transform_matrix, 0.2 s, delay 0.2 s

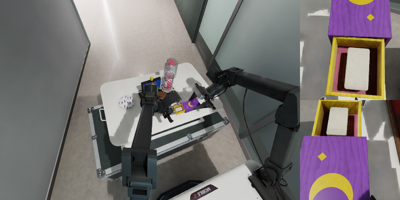R 416 -151 98, 2 74 -67, 100 -3 -1, 53. L 433 -31 92, 1 -74 -68, -100 -3 2, 22. Camera 142 209 709, 52 -20 -83, -37 -93 0
right matrix: 0.023 1.000 0.016 0.416 0.673 -0.027 0.739 -0.151 0.739 -0.006 -0.673 0.098; gripper: 0.053
left matrix: 0.034 -0.999 0.012 0.433 -0.675 -0.032 -0.737 -0.031 0.737 0.017 -0.676 0.092; gripper: 0.022

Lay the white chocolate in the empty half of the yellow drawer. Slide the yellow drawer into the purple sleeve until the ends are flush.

right matrix: 0.011 1.000 0.009 0.414 0.647 -0.014 0.763 -0.142 0.763 -0.003 -0.647 0.103; gripper: 0.013
left matrix: 0.004 -1.000 -0.008 0.427 -0.640 0.003 -0.768 -0.064 0.768 0.008 -0.640 0.100
